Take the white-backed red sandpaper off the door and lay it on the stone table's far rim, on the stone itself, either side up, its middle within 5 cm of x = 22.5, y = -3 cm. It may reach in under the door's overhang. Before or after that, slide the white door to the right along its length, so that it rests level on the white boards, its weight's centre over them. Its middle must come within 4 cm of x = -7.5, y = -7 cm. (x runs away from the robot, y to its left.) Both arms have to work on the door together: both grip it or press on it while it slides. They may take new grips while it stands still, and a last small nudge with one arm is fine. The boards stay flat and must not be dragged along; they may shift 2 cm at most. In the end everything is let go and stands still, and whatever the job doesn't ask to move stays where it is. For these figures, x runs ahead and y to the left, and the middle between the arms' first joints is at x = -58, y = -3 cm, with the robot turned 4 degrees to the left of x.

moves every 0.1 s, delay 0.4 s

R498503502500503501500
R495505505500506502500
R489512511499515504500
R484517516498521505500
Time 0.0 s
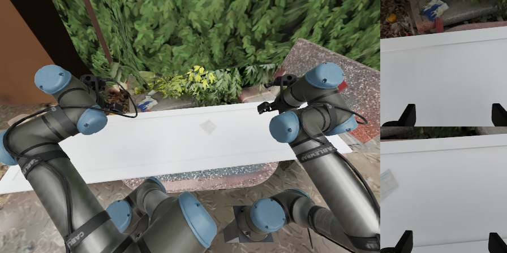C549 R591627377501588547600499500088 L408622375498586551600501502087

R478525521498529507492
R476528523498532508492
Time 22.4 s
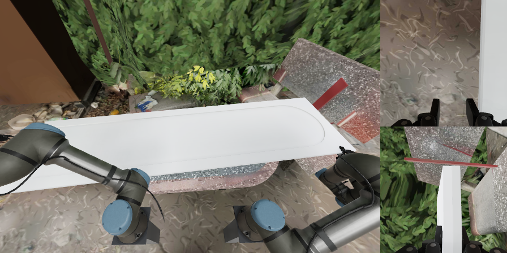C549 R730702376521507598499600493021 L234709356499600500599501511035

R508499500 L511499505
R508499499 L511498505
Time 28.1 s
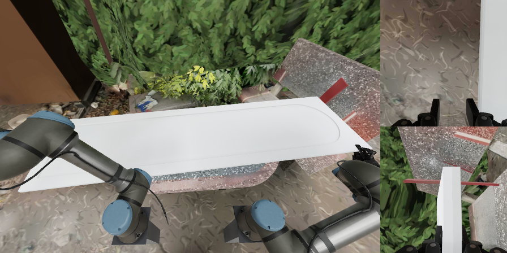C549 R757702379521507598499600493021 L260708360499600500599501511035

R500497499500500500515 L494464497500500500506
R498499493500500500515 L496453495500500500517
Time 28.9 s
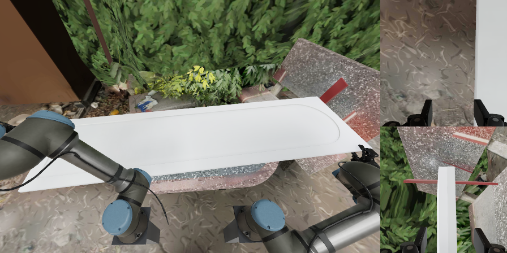C549 R756703375521507598498600493059 L258690358501600500599499511052

R495495475 L500493500
R497496490 L500497500
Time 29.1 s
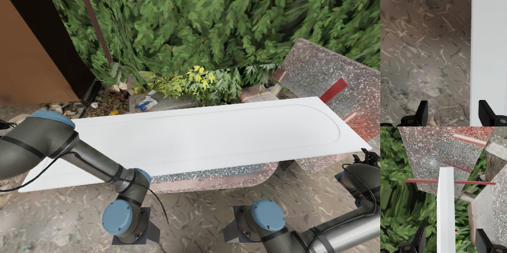C549 R755702368521507598498600493062 L258683357501600500599499511062

R499497495 L501497500
R500498499 L501497500
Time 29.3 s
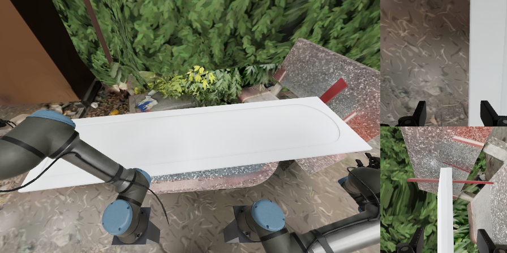C549 R753702360521507598498600493066 L258679356500600500599500511066

R500498499
R500498499
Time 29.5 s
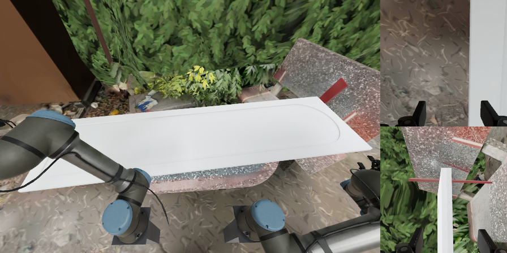C549 R752701356521507598498600493067 L258679356500600500599500511066

hold
hold
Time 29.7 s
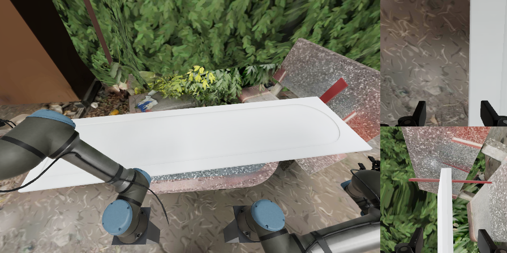C549 R752701355521507598498600493067 L258678356500600500599500511066

hold
hold
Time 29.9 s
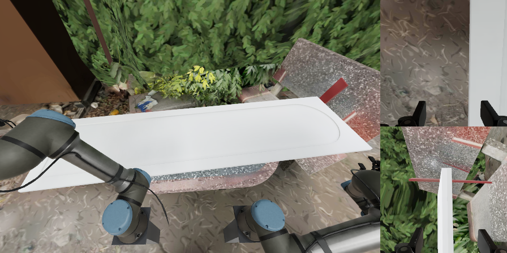C549 R752701355521507598498600493067 L258678356500600500599500511066

hold
hold
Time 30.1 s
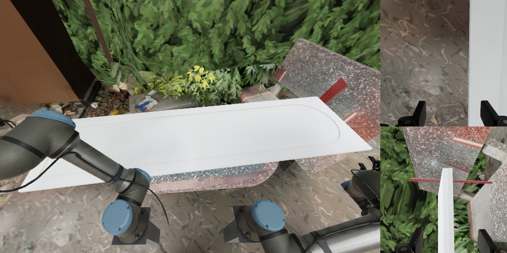C549 R752701355521507598498600493067 L258678356500600500599500511066

hold
hold
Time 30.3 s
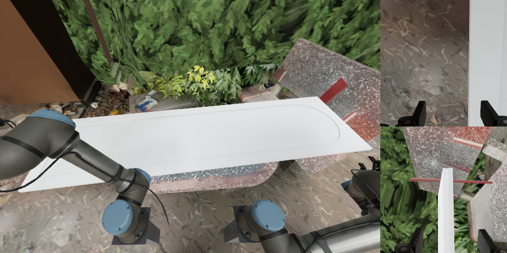C549 R752701355521507598498600493067 L258678356500600500599500511066

hold
hold
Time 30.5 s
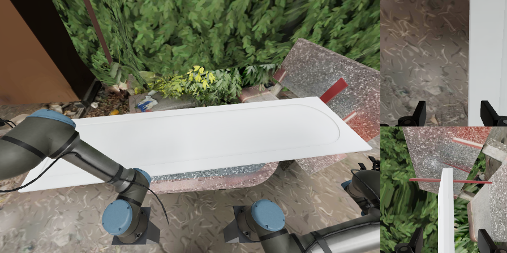C549 R752701355521507598498600493067 L258678356500600500599500511066

hold
hold
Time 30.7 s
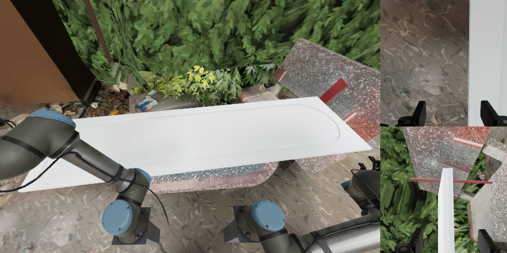C549 R752701355521507598498600493067 L258678356500600500599500511066

hold
hold
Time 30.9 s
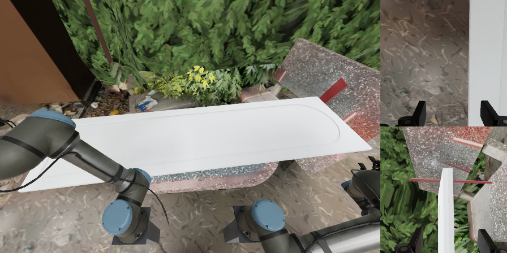C549 R752701355521507598498600493067 L258678356500600500599500511066

done
